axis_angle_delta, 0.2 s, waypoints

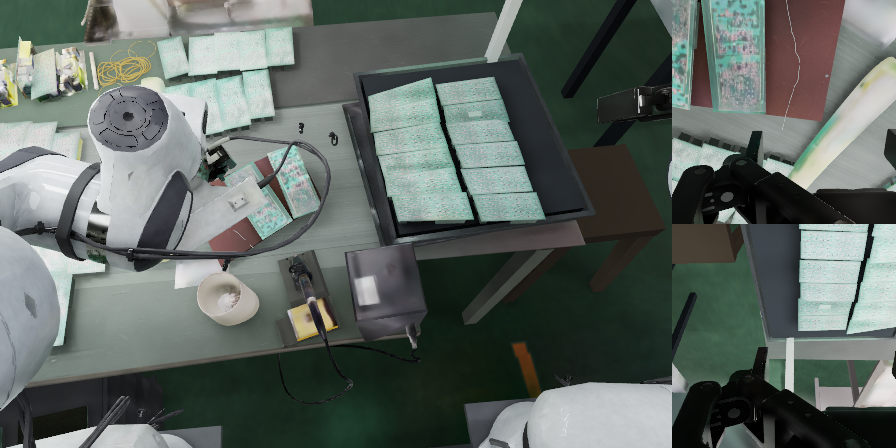R 352 -372 410, 51 -3 -86, 0 100 -4, 88. L 419 212 193, 33 9 -94, -52 85 -10, 87. Camera 16 18 850, 44 -4 -90, -9 -100 0

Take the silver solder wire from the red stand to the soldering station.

left position: 1.2 -1.6 -2.3; rotation: -0.23 0.27 0.93 2.9
